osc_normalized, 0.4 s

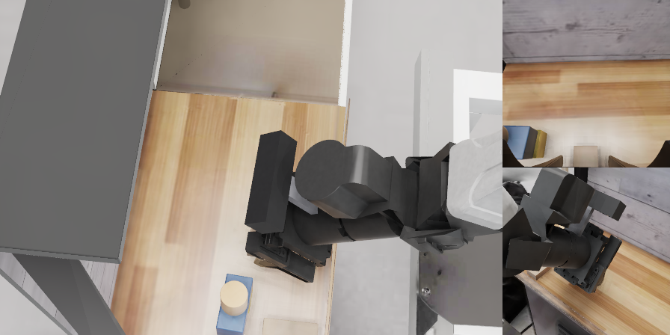R 326 -17 26, 76 -4 -65, -6 -100 0, 52. Camera 318 249 831, 4 -40 -92, -99 -11 0

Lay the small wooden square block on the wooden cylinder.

[0.010, 0.001, -0.033, 0.000, 0.000, 0.000, -0.39]
